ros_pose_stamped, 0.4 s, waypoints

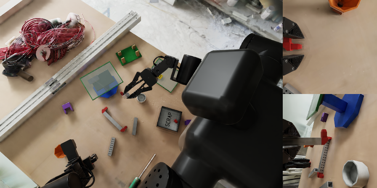R 331 43 141, 29 85 -45, -95 17 -28, 18. L 296 396 19, 16 -7 -99, -41 -91 0, 35. Camera 137 185 964, 17 -22 -96, -79 -62 0
right_pose: {position: {x: 0.3314, y: 0.0428, z: 0.1411}, orientation: {x: -0.598, y: 0.606, z: 0.235, w: 0.468}}
right_gripper: {position: 0.0180}
left_pose: {position: {x: 0.2960, y: 0.3960, z: 0.0194}, orientation: {x: 0.974, y: -0.208, z: 0.085, w: 0.017}}
left_gripper: {position: 0.0354}

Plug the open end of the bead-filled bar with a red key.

right_pose: {position: {x: 0.3314, y: 0.0428, z: 0.1409}, orientation: {x: -0.598, y: 0.606, z: 0.236, w: 0.468}}
right_gripper: {position: 0.0000}
left_pose: {position: {x: 0.2969, y: 0.3954, z: 0.0183}, orientation: {x: 0.975, y: -0.204, z: 0.089, w: 0.021}}
left_gripper: {position: 0.0000}
